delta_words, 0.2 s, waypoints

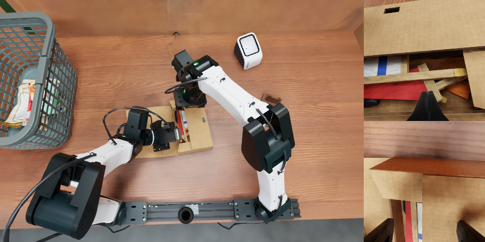R 14 716 304, -18 98 -1, 97 18 17, 54. L -19 747 200, 79 58 22, 17 14 -98, 0. Camera 793, 0 95 33, 100 0 0

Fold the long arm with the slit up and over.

R close 3 L left 4 down 8 near 2 tipnear 1 ccw 1 tipleft 2
